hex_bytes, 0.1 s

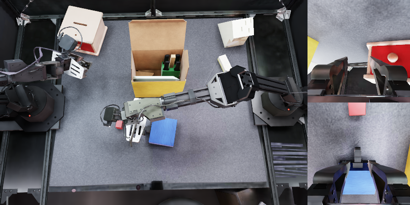R -51 948 190, 11 99 -1, 16 -1 99, 34. L -280 923 449, 45 72 52, -83 13 54, 43. Camera 1010, -1 96 29, 100 1 0

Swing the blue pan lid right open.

8008008008008008005C17EF84B8017C67E67DE2FB
